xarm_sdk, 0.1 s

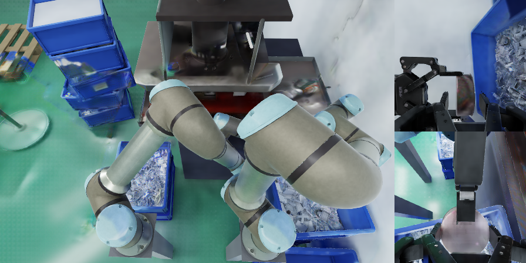R 375 -400 -29, 4 34 -94, 99 -13 0, 75. L 378 -365 -25, -12 -93 -34, 4 34 -94, 52. Camera -114 -21 837, 53 3 -85, 3 -100 -2
right.set_servo_cartesian([374.8, -400.1, -29.0, -179.8, -20.0, 82.8])
right.set_gripper_position(727)
left.set_servo_cartesian([378.5, -364.9, -25.5, -110.0, 0.0, 172.8])
left.set_gripper_position(505)

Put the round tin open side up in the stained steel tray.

right.set_servo_cartesian([374.8, -400.0, -29.0, -179.8, -20.0, 82.7])
right.set_gripper_position(335)
left.set_servo_cartesian([378.5, -370.3, -28.5, -110.0, 0.0, 172.8])
left.set_gripper_position(509)
